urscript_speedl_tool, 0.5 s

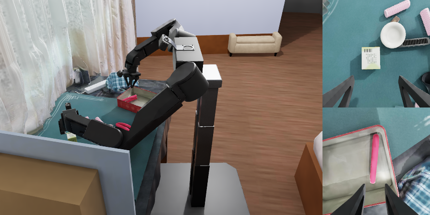R -190 923 1589, -14 98 -14, -71 0 71, 30. L -439 933 1164, -18 86 47, 94 1 35, 71. Base. Camera 1035, 0 56 83, 100 0 0

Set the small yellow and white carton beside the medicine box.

speedl(in_tool([0.000, 0.000, 0.000, 0.00, 0.00, 0.00]), a=5) # right
rq_move(174) # right
speedl(in_tool([-0.003, -0.030, 0.042, 0.03, 0.01, -0.06]), a=5) # left
rq_move(74) # left
set_base([0.000, 0.000, 0.000])
